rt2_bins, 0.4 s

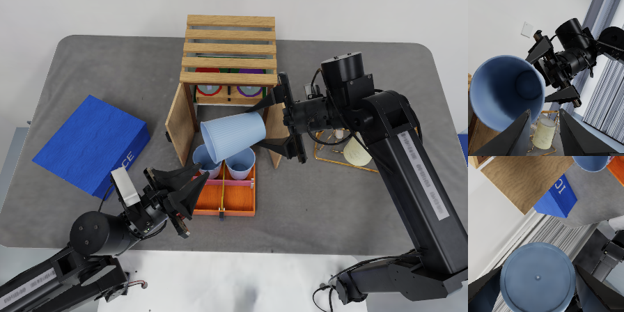R 285 -37 351, 7 86 -50, -73 -30 -62, 61. L 183 63 362, 63 -76 16, -76 -55 35, 25. Camera 1 1 855, 40 0 -92, 2 -100 1

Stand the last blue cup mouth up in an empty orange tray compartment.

0 128 128 128 128 128 128 157 145 110 131 129 128 129 184
